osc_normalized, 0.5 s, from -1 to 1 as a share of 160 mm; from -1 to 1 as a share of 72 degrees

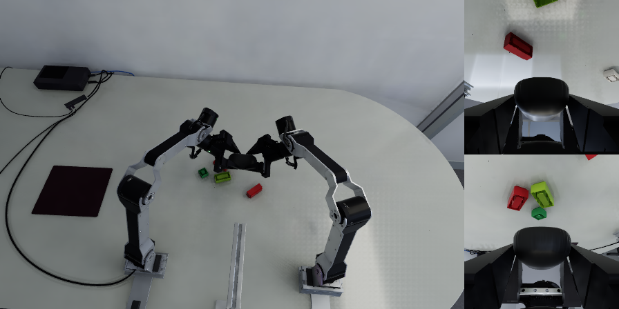R 352 -27 156, 2 74 -67, -100 2 0, 59. L 353 13 155, -2 -74 -67, 100 -2 -1, 59. Camera -122 13 955, 53 2 -85, 8 -100 2

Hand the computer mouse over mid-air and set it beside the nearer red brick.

[-0.003, 0.001, -0.006, -0.007, 0.000, 0.005, 0.60, 0.002, 0.001, 0.001, -0.001, -0.002, -0.002, -1.00]
